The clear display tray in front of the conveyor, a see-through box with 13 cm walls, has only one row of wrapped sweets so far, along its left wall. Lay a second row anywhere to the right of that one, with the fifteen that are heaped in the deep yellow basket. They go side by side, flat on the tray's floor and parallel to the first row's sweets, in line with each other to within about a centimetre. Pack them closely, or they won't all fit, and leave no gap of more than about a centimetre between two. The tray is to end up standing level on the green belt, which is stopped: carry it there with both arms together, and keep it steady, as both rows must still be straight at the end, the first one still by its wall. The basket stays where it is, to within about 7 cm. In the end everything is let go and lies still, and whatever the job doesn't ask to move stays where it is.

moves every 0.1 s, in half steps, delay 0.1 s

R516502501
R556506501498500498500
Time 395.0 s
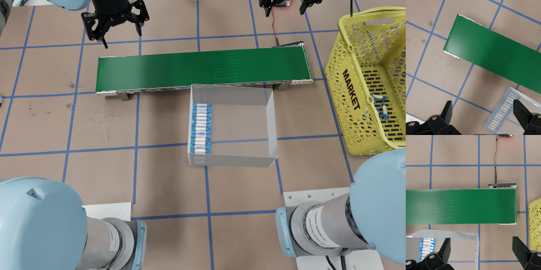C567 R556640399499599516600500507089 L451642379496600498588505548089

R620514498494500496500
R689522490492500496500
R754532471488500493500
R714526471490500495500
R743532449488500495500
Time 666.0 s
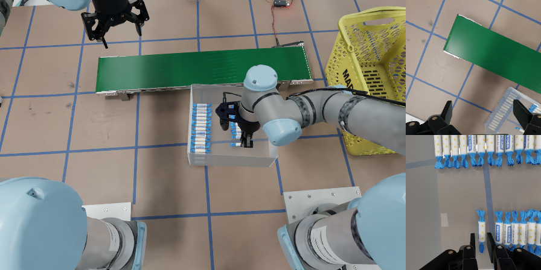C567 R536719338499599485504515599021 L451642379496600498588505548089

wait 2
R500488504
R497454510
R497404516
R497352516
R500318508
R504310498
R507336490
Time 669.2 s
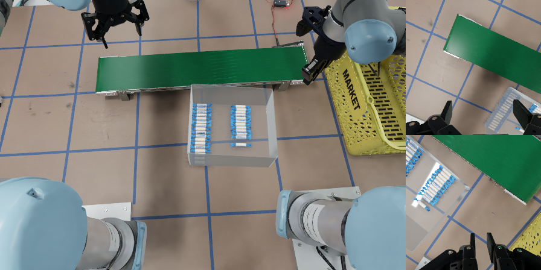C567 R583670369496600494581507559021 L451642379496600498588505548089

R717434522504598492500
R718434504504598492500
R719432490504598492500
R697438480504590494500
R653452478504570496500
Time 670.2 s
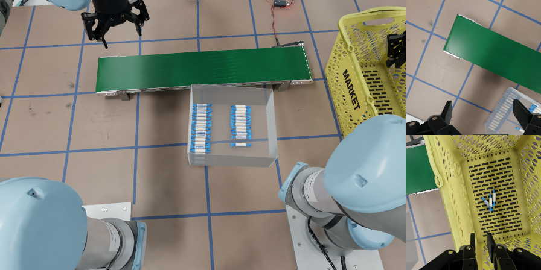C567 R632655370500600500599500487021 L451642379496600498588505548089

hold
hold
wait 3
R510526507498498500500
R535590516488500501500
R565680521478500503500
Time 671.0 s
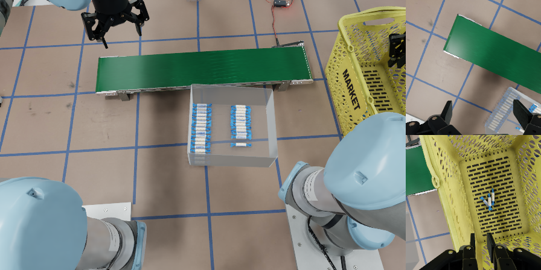C567 R633655371499600500599501485021 L451642379496600498588505548089

R585770515466502504500
R572736508470500504500
R565768487466500504500
R543698484476500503500
R534706470474500505500
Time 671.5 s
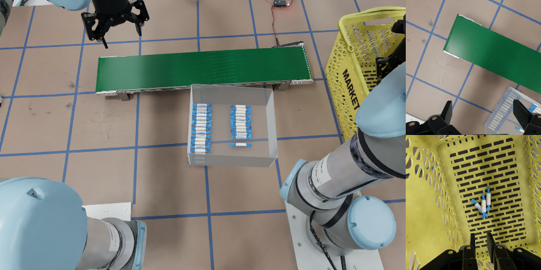C567 R643688373497599485599500484021 L451642379496600498588505548089

R524674467478500503500
R515628473484500503500
R509584478488500501500
R505546486494500502500
R502524492
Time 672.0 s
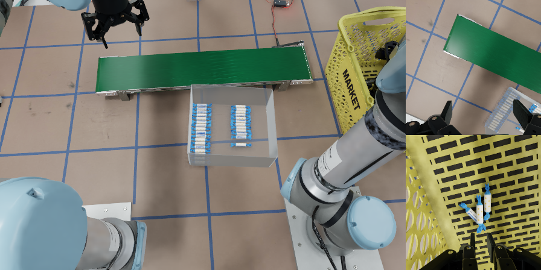C567 R647711369496597475599500484021 L451642379496600498588505548089

R500512496
R500506496
hold
hold
hold
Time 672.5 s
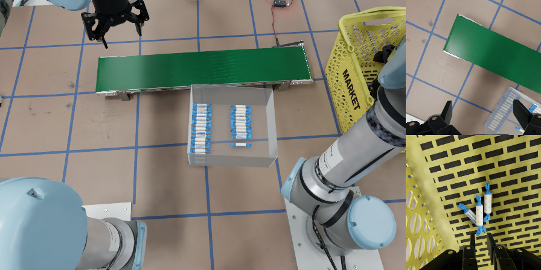C567 R647713369495597474599501484021 L451642379496600498588505548089

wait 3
R500506498502498498504
R500516494504498498500
R500518494
R500522492
R498524494
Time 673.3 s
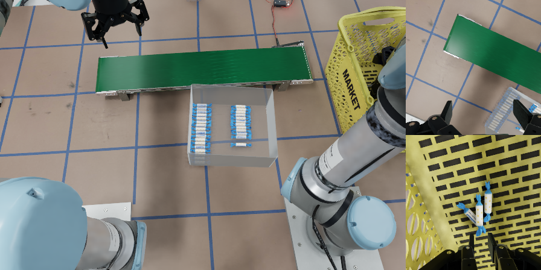C567 R647714368496597475599500485025 L451642379496600498588505548089

R498526494
R498528494
R498524494
R498522496
R498520496
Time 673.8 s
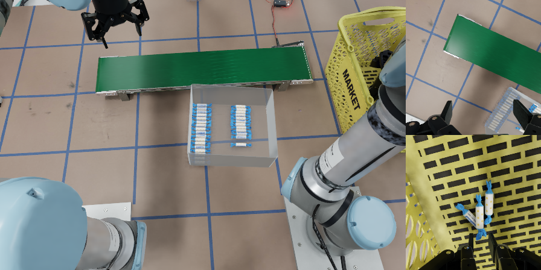C567 R647718367496597476599500485025 L451642379496600498588505548089

R498516496
R498512498
R498508498
R500506500500500500474
R500504500500500500474
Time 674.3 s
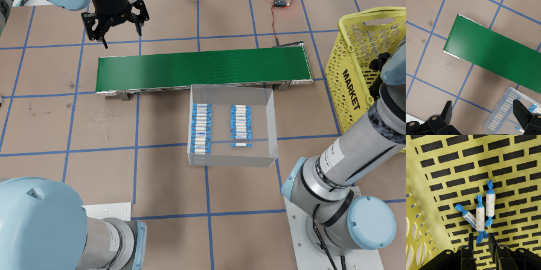C567 R647720366496597476599500485025 L451642379496600498588505548089

R500502500500500500474
hold
R500488502500500500485
R500476506500500500491
R502464508500500500491
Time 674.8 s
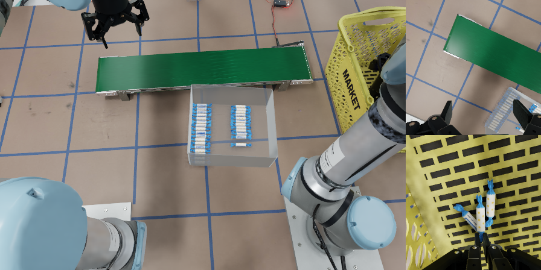C567 R647720366496597476599500485008 L451642379496600498588505548089

R501464510502500500491
R501470510
R500480508
R500488506
R500492504
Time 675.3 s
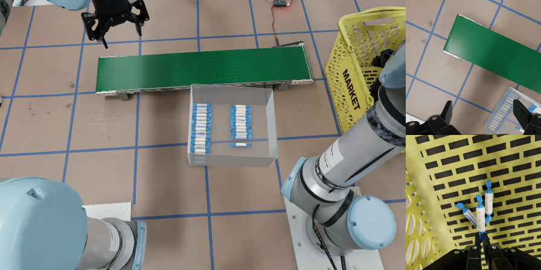C567 R647716367496597476599500485008 L451642379496600498588505548089

R500494502
R500496502
hold
hold
hold
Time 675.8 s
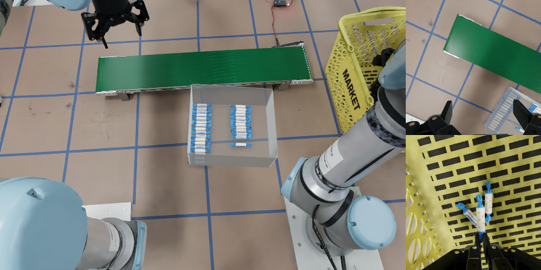C567 R647715368496597477599500485008 L451642379496600498588505548089

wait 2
R498474508502500500491
R493406524510500499491
R476312537520500497491
R454220540530500494491
R456254530526500495491
R433220510530500496491
R444296499522500497491
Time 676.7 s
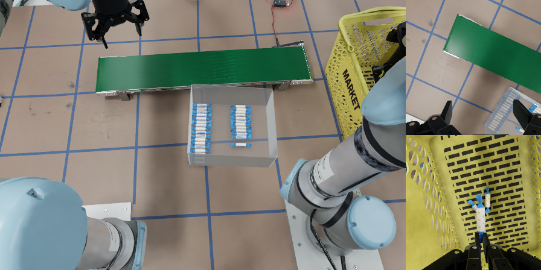C567 R643688373498599487599500485008 L451642379496600498588505548089

R431286484524500497491
R435320479520500497491
R449368481516500499491
R467414484510500499491
R480454491
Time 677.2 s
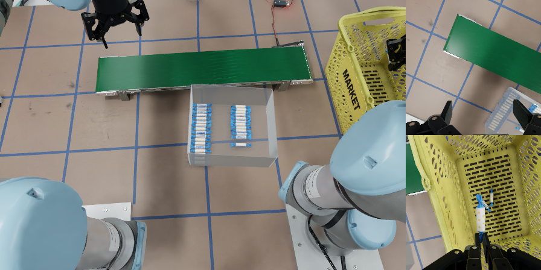C567 R634659371499600498599500486008 L451642379496600498588505548089

R490478495
R496490498
R498496500
hold
hold
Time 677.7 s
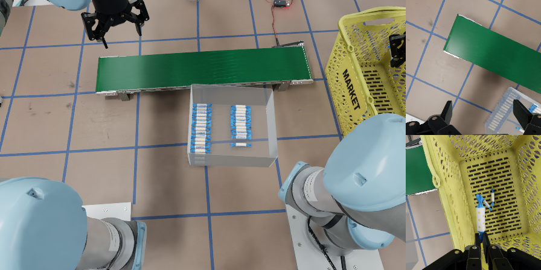C567 R632654370500600500599500486008 L451642379496600498588505548089

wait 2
R490504501500496500492
R458514508498482502492
R409530513496460506492
R349550516493434510492
R291568509491410514492
R240582492489388515492
